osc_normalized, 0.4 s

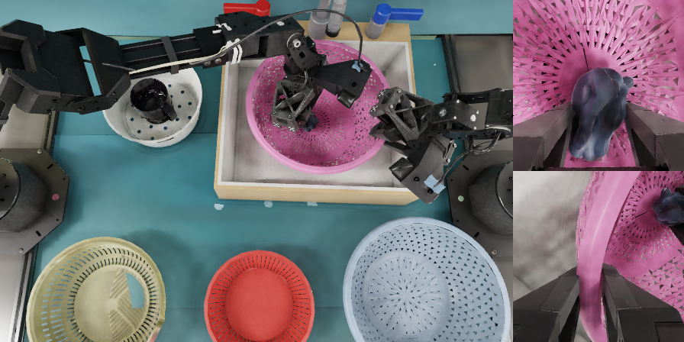R 105 -214 103, 22 41 -89, 43 77 47, 8. L 165 -94 46, -21 -25 -95, -89 45 8, 34. Camera -129 3 677, 28 0 -96, 0 -100 0

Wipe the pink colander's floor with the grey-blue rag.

[0.000, 0.000, 0.000, 0.000, 0.000, 0.000, 1.00, -0.004, -0.264, 0.021, -0.416, 0.001, 0.008, 1.00]
